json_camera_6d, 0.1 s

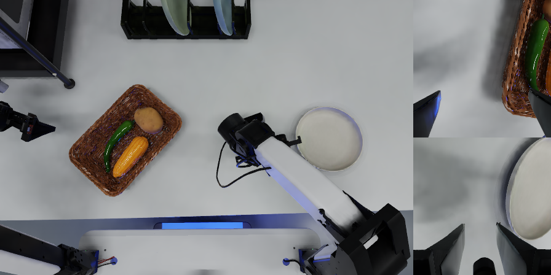R 186 37 710, 50 5 86, 84 -29 -47, 29. L -416 -31 663, 45 11 89, 85 27 -46, 89. Camera 767, 0 -24 -97
{"right": {"position": [0.186, 0.037, 0.710], "rotation": [-0.224, -0.957, 0.183, 0.836, -0.285, -0.470], "gripper": 0.029}, "left": {"position": [-0.416, -0.031, 0.663], "rotation": [0.290, -0.957, -0.028, 0.847, 0.270, -0.458], "gripper": 0.089}}

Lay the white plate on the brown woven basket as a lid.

{"right": {"position": [0.213, 0.033, 0.713], "rotation": [-0.297, -0.932, 0.210, 0.768, -0.364, -0.527], "gripper": 0.029}, "left": {"position": [-0.412, -0.030, 0.661], "rotation": [0.277, -0.960, -0.028, 0.840, 0.257, -0.478], "gripper": 0.089}}
